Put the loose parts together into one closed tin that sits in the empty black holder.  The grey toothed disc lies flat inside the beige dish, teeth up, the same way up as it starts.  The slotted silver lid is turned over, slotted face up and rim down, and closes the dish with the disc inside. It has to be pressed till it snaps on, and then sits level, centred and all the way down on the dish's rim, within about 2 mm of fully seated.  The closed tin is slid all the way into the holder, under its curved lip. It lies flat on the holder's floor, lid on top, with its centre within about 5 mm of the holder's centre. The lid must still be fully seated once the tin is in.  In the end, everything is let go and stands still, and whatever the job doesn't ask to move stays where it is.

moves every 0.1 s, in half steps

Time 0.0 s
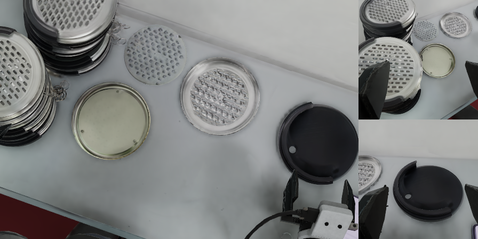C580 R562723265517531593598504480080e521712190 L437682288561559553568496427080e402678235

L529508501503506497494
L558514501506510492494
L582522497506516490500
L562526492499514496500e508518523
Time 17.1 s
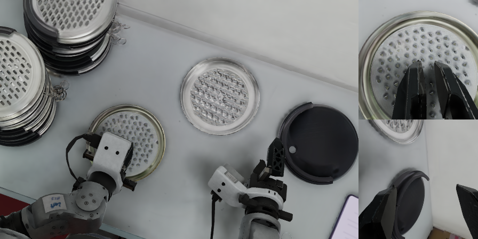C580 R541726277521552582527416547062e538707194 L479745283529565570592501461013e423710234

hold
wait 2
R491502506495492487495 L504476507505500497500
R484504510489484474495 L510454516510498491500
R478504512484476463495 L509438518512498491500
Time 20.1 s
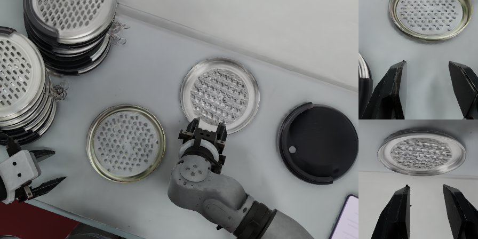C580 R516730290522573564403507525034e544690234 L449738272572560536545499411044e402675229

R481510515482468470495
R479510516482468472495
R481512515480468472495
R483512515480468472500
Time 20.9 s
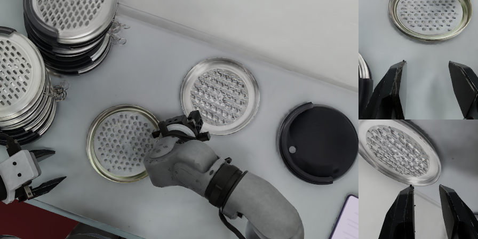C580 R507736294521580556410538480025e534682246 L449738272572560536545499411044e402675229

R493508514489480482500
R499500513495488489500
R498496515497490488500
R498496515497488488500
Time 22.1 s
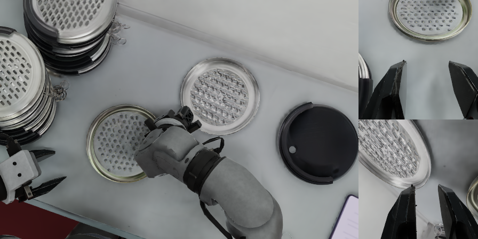C580 R504739295521583552421546459023e526679251 L449738272572560536545499411044e402675229

R503490510
R502494506
R501496504
hold
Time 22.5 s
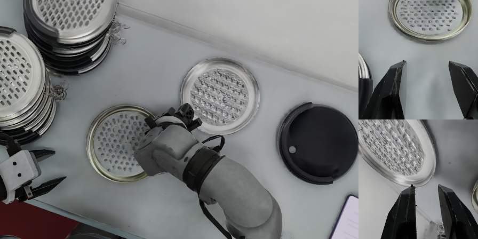C580 R504738296522582553421547460023e526679251 L449738272572560536545499411044e402675229

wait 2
R504512499
R508522498
R510528497
R509526496
R505524497500498500495
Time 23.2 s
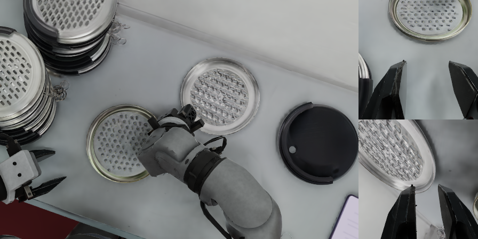C580 R506741296522582553421547461022e526680250 L449738272572560536545499411044e402675229

R503522497498498501495
R503522497
R503524497
R503522495
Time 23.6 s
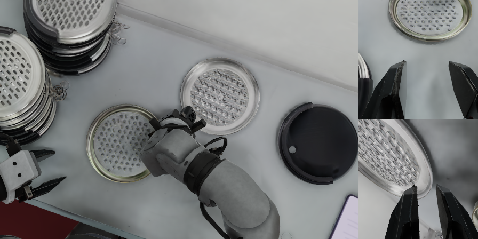C580 R506744296521582553421546460019e525681250 L449738272572560536545499411044e402675229

R503514497
R503510495
R501508496
R501508496
R501506496
R501506496
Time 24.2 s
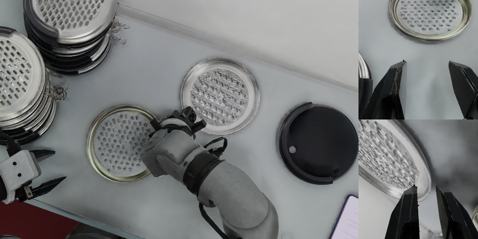C580 R506745296522582553421546460019e525682250 L449738272572560536545499411044e402675229

R501506496
R501504498
hold
hold
R500502500500500500494
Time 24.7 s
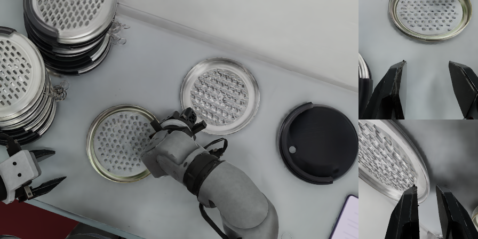C580 R506746296522582552421546460018e525682250 L449738272572560536545499411044e402675229

R500502500500500500494
R500502500500500500492
R500502500500500500493
R500502500500500500494
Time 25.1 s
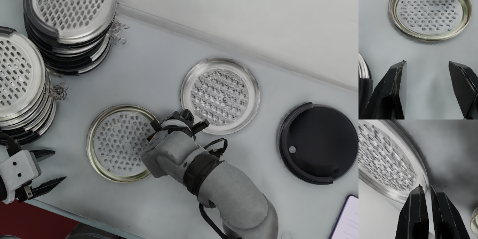C580 R506746296522582553421546460007e525683250 L449738272572560536545499411044e402675229

R500500500500500500495
R500500500500500500495
R498472492499502502495
R496444486498506507504
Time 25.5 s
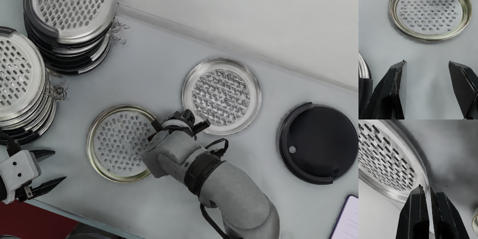C580 R507744295522583552421546461007e527682249 L449738272572560536545499411044e402675229

R497426480491512521500
R494424479488516532500
R496426476485520539500
R491428475486520541500
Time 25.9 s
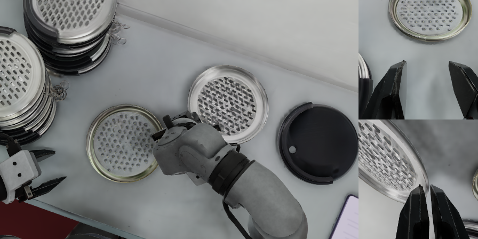C580 R508733291513589544410529467007e535676248 L449738272572560536545499411044e402675229

R490428478488520542500
R488430478491518544500
R493436481493520543500
R491440482493520543500
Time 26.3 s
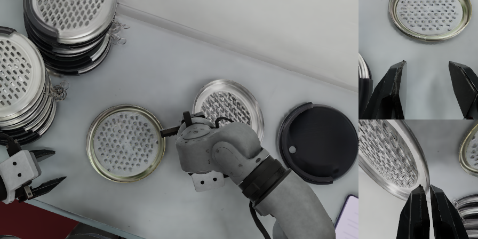C580 R509724288499593538403509477006e542672244 L449738272572560536545499411044e402675229

R489450480493520545500
R491452480494520547500
R491454482498520546500
R492452484500520546500
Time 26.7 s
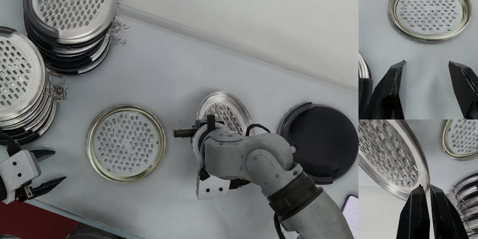C580 R510717284480592535402481493006e549672237 L449738272572560536545499411044e402675229

R490454486502520547500
R491454488502522547500
R491456490504522547500
R492456492506520546500
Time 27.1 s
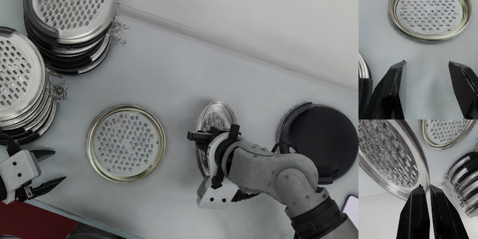C580 R510713281465586538409460505006e554674230 L449738272572560536545499411044e402675229

R492460494508520546500
R493462496510520545500
R493468498512522544500
R494470500514522544500
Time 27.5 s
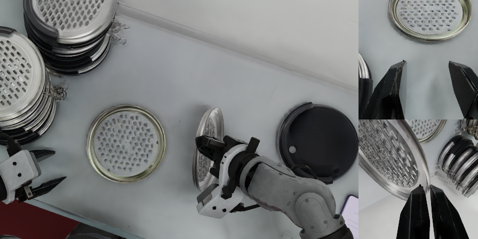C580 R510710279450574545423438516006e557677221 L449738272572560536545499411044e402675229

R494476502516522543500
R499480502517522541500
R499484504519522541500
R502486506521522540500
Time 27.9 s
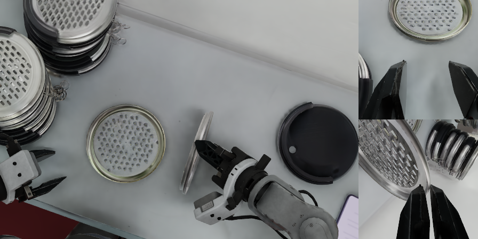C580 R510711278440555558446418522006e558683210 L449738272572560536545499411044e402675229

R500490506523522539500
R500492506523522539500
R507496502517514525500
R518502497510506508500
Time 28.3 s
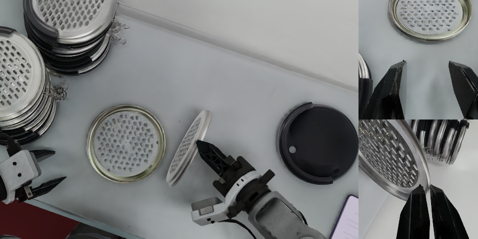C580 R510711278439538569465408519006e556689204 L449738272572560536545499411044e402675229

R538506486503500497500
R555512475498500494500
R568522468496500493500
R569530465496500493500
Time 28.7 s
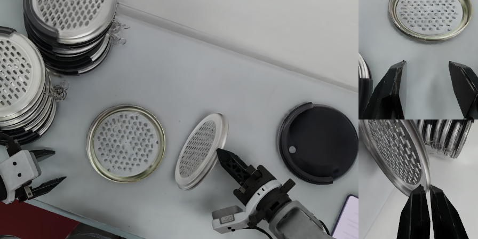C580 R520714275440538570463409518005e557685200 L449738272572560536545499411044e402675229

R545522476
R543528476497500495500
R547532475497500497500
R542528479497500497504
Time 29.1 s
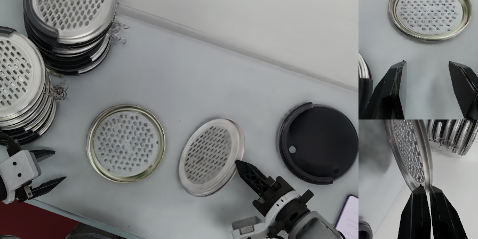C580 R527719271440540569461410519005e557683198 L449738272572560536545499411044e402675229

R542536479496502493500
R544546478494502491500
R544552478494502491500
R536550480492500492500
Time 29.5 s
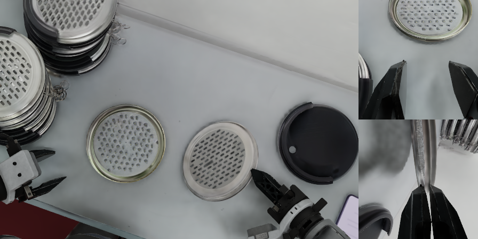C580 R534726268442544569458412521004e557684198 L449738272572560536545499411044e402675229

R519530487
R514520490
R490488501502500508500
R468462511506500515500
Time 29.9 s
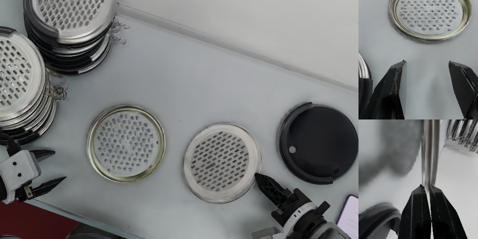C580 R535729267442545568457412522004e557685199 L449738272572560536545499411044e402675229

R439464518509502518500
R423476520511502518500
R429488521510502514500
R428492519509502512500
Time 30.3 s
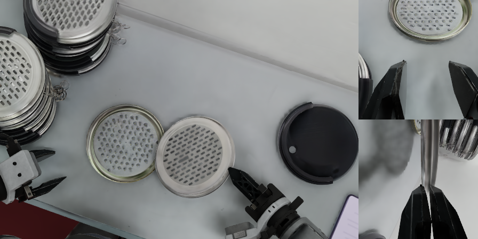C580 R524727269439538569464409519004e555689198 L449738272572560536545499411044e402675229

R426498517507502513500
R427500513505500513500
R427502515505500511500
R427504513505500511500
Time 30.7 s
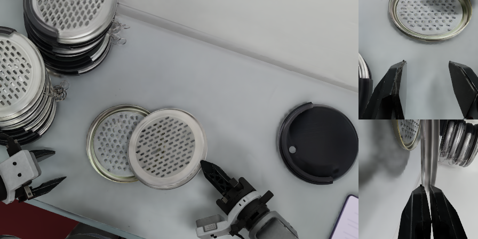C580 R511729273437531571471406516004e550696199 L449738272572560536545499411044e402675229

R428502511505498511500
R453500504503498505500
R461498502503498505500
R461498502504500507500
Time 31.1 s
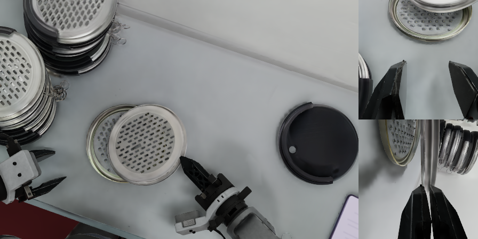C580 R503730274437529572473405514004e546701200 L449738272572560536545499411044e402675229

R459496502504498509500
R465498501504498507500
R471498501502498506500
R476494502502500506500
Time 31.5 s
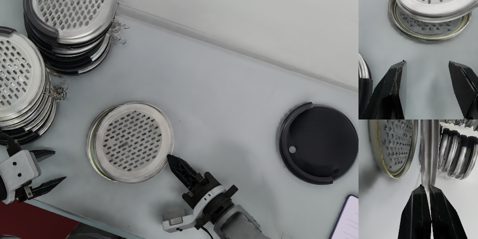C580 R498731275436526572475404513004e543704201 L449738272572560536545499411044e402675229

R477494500
R477494500502500506500
R473494499504498507500
R477492498504498507500
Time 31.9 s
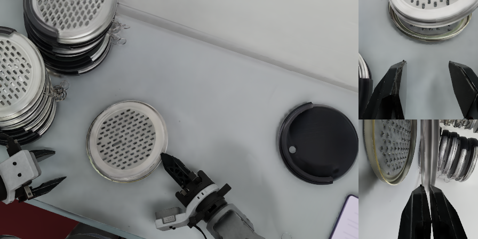C580 R495732276436525573476404512004e542705202 L449738272572560536545499411044e402675229

R485492498502498506500
R491492496
R491492496
R491490496
R491490496
R491490496
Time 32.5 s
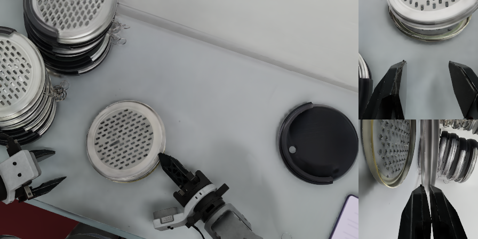C580 R494731276436525572476404512004e541705202 L449738272572560536545499411044e402675229

R493494498
R496496499
hold
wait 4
R499510498
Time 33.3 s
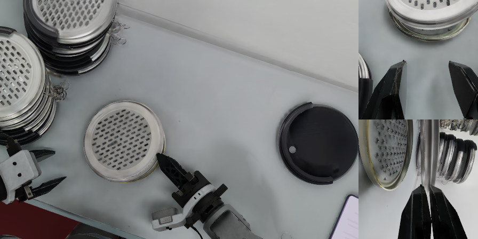C580 R493731276435523572478403512004e541706202 L449738272572560536545499411044e402675229

R498520499
R500526500
R504528499
R506524500
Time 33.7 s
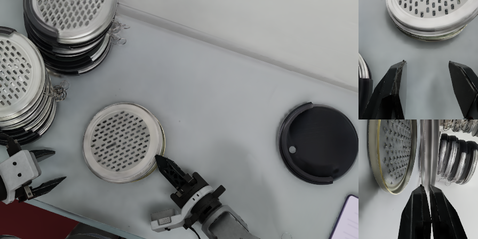C580 R493734275435523572479403512004e540706202 L449738272572560536545499411044e402675229

R504522501
R504520501497500488500
R506522500493500481500
R508526500489500474500
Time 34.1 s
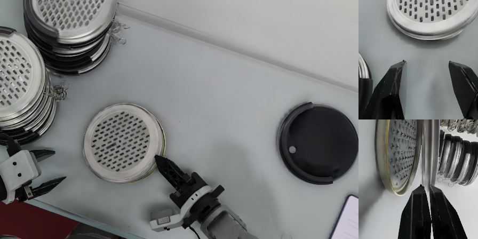C580 R493735275435524572478403513004e540707203 L449738272572560536545499411044e402675229

R510528499488500472500
R512530497488500472500
R514532496488500472500
R514530496489500474500
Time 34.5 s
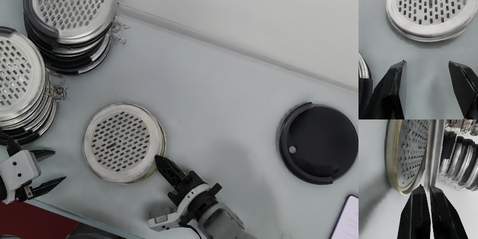C580 R493737275438534571467407516005e540707203 L449738272572560536545499411044e402675229

R514530496489500474500
R513530495488500478500
R513530495489500482500
R513528495490502486514
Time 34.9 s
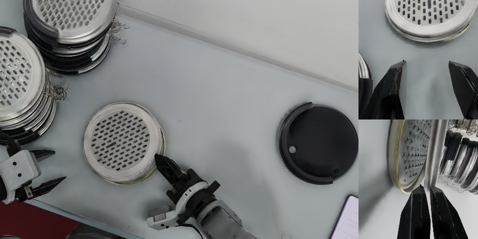C580 R493739276441541569460410519007e540706204 L449738272572560536545499411044e402675229

R513528493493502487508
R509516496496500493500
R508508500
R506506498
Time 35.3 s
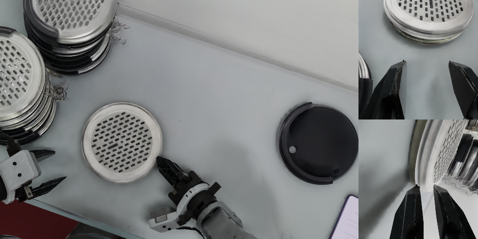C580 R494741275442545568457412522013e540706204 L449738272572560536545499411044e402675229

R504502501
hold
R503498497
R507496494
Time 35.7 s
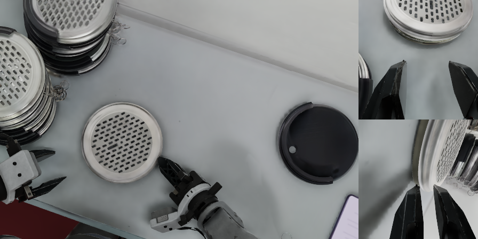C580 R495742275443546568456413522013e541706203 L449738272572560536545499411044e402675229

R511490487
R514486482
R509472485488510501500
R502460493476518502500
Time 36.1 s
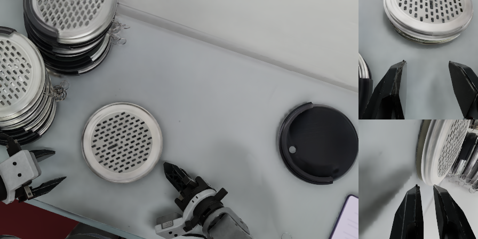C580 R497740272446550567455415527013e542705201 L449738272572560536545499411044e402675229

R498448501468524502500
R501448502464526503500
R492458502464526503500
R489468505464526503500
